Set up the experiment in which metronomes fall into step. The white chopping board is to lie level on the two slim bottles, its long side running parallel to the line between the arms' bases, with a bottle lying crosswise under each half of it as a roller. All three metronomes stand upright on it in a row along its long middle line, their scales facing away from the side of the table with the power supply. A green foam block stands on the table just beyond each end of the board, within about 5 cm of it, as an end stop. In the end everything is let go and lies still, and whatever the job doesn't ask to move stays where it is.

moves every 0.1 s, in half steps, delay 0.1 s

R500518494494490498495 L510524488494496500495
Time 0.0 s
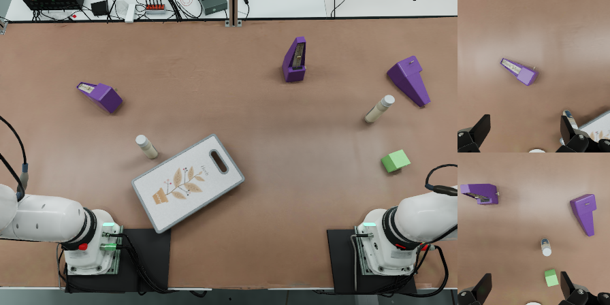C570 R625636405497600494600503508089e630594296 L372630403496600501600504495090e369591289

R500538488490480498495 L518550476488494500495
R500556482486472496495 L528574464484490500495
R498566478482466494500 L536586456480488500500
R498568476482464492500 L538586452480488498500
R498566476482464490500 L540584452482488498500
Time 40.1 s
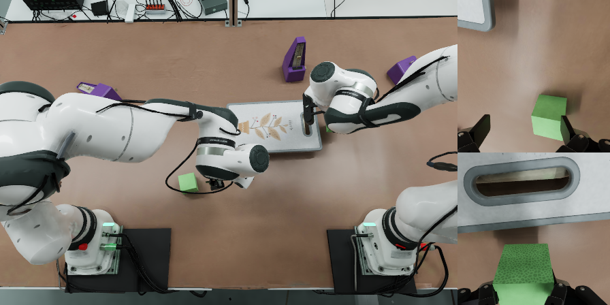C570 R598743368542591501502498600058e625597304 L469734319454587516514525404090e406602291

R486538502498494500490 L486496462468492488500
R488534500 L490496468472492488500
R488526498 L502496476476494488500
R488520498 L508496478478494488500
R486516498 L514496478480496488500
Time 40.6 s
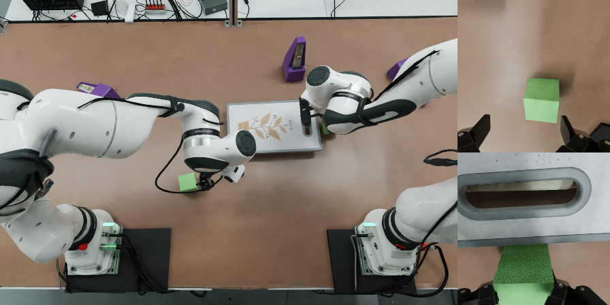C570 R597749369542591500499500600058e626601311 L461733315453588503519513403090e401599290

R486514498 L516496478480496488500
R486516496 L516496480482496488500
R488516496 L516496480482496486500
R488516496 L516494482482496486500
R488514498 L522494484484496486500
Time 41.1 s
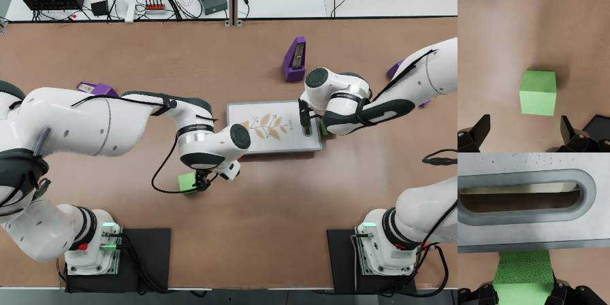C570 R597751369543590500499500600058e627602313 L457733314453588496521507403090e399598289

R486510498 L528496488488498486500
R486508498 L534498488490498486500
R486506498 L536498486490500488500
R486504498 L538498486490500488500
R486504496 L538498488490498488500
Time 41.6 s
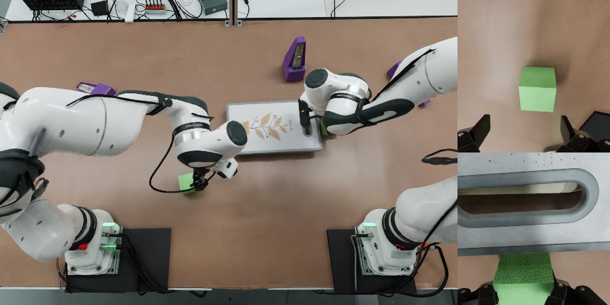C570 R597752369543590500499500600058e627603314 L456732313454589493522504403090e398597289

R488504496 L532498492492498490500
R492504496 L524496498494498492500
R498502498 L516496502
L508498502
hold
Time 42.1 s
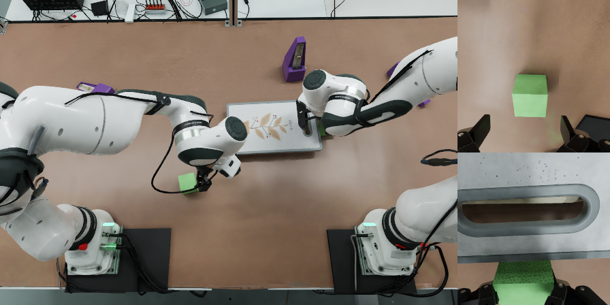C570 R595752369542591501498500600058e626603314 L460732312459591490523500403090e397597289

hold
hold
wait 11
R500500500500500500525
R500498500500500500525
R500498500500500500525
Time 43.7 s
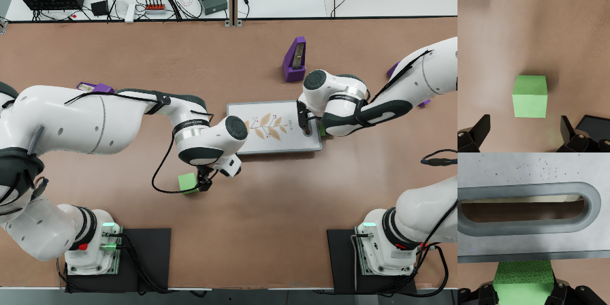C570 R596752369542591501498500600061e626603314 L460732312459591490523499403090e397597289

R500498500500500500520
R492476502500500500506 L490528496
R484452502500502502500 L478554492502502500500
R480438502 L472570492
R502420510500510510500 L468584494
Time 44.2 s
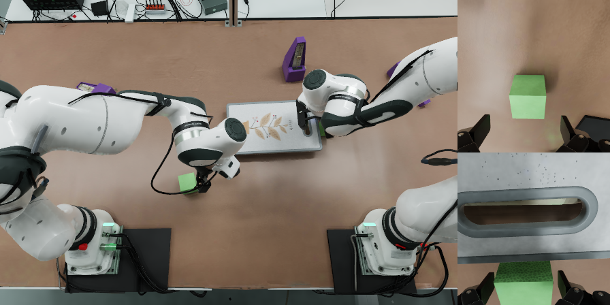C570 R594751369541591501499500600083e626602313 L459735311459590489523498403090e398598290

R530408518500518514500 L466588498
R544412520502520516500 L474574502506502500500
R568432522504522520506 L480558504506502500500
R580452518506524522506 L488542506506502498500
R582468512504524522506 L494532506508502498500
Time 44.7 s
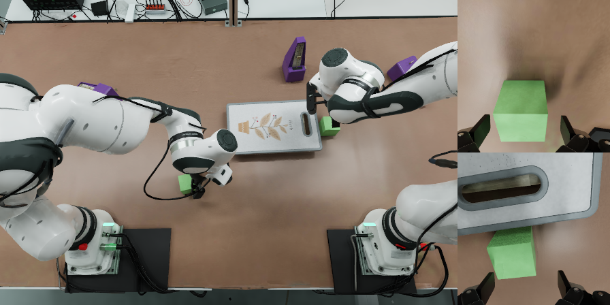C570 R599740374531595497510500600086e628597303 L453749308458590487523497403090e401601295

R588476514506526524500 L496520508508504498500
R588478518506526524500 L498512508508504498500
R590480522508528524500 L502508508508502498500
R590478524510528524500 L502506510508502498500
R590478526510528526500 L502506510508502498500
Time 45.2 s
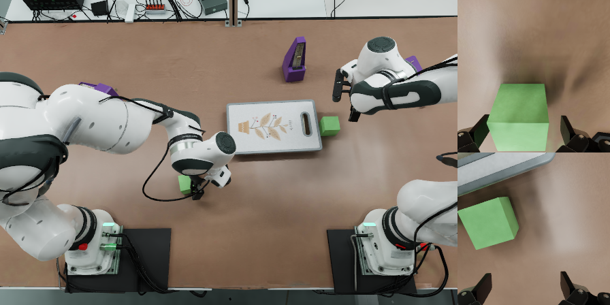C570 R615738379515599496527500596089e631594297 L452751308458590487523497403090e402602296

R588478526512528526500 L502506510508502498500
R590476526512528524500 L500506506506502498460
R588476526514528524500 L500504504504502498460
R588478526514528522500 L498502502502500498460
R586478528516528522500 L498500502500500500460
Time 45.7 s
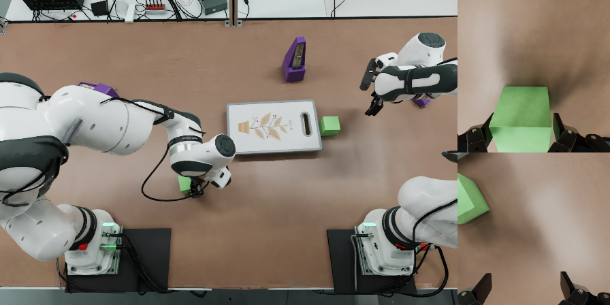C570 R633738385498600501545500589089e635593295 L452752309459591491522500402066e403602296

R586478528516528522500 L498500502500500500460
R584480530516528524500 L498500502500500500460
R584482532518528524500 L500476502500500500460
R584484538518528524500 L502452502
R582484544520528524500 L502422502
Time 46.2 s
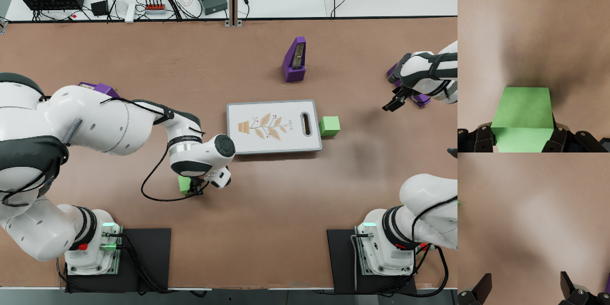C570 R651736388486598512561499579089e639594295 L452752309459591491522500402059e402601295

R580488550520526524500 L500396498
R552492544516518520500 L500408494
R554496546516518520500 L500432494
R558496550518520522500 L498460492
R572494554522524522500 L494482488492500500490
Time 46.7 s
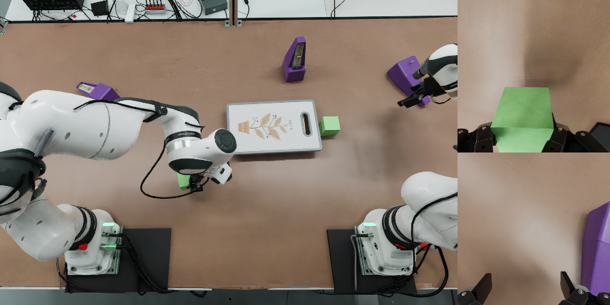C570 R665734392479595524572498569089e645594295 L453741311459591494522504403059e397597289

R584494558524526522500 L492492486490500502490
R590494558526528522500 L494492486490500502490
R584496558526526522500 L496492490492500500490
R562496552522520518500 L500492496
R550496548518516514500 L502492498
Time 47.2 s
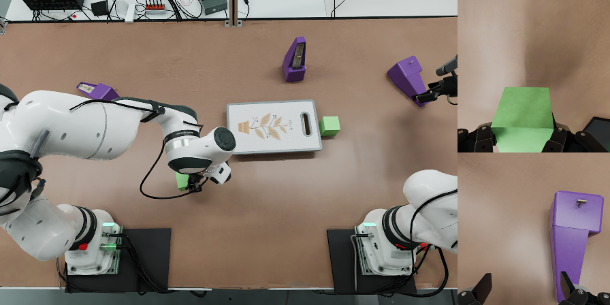C570 R681733398475588540583499556089e652597297 L452740309459591491522500402059e396596289

R540494546518514514500 L502494500
R534492546518512512500 L502494500
R532492542516512510500 L502496502
R528492538514510510500
R522494536512508510500
